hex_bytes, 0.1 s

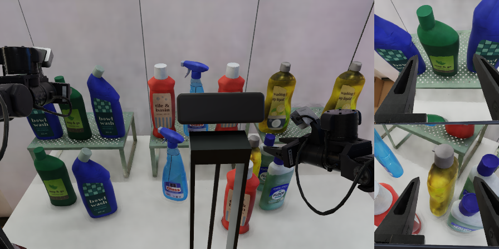R 231 416 524, -50 39 77, 84 0 54, 61. L -352 308 625, -13 36 92, 99 14 9, 63. Camera 692, 0 56 83, 100 0 0

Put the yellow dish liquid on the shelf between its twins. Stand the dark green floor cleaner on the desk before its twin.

8057F781180C7F97DF5C38257DD83281F7EA7B856E
